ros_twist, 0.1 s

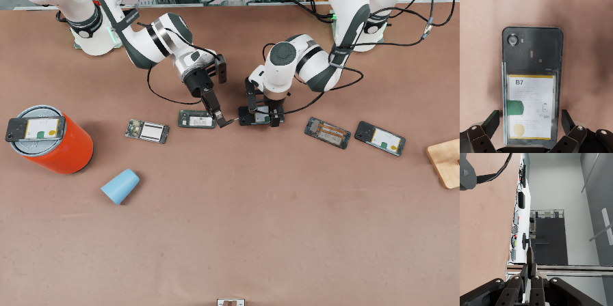R 474 -13 230, 88 48 -7, 6 3 100, 10. L 337 156 5, 0 -1 -100, -99 -11 0, 89. Camera 856 27 1047, -33 -2 -94, 0 100 -2

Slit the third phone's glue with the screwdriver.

right_twist: {linear: {x: 0.000, y: 0.000, z: 0.000}, angular: {x: 0.00, y: 0.00, z: 0.00}}
right_gripper: {position: 0.000}
left_twist: {linear: {x: -0.004, y: -0.002, z: -0.002}, angular: {x: 0.00, y: 0.00, z: 0.00}}
left_gripper: {position: 0.088}
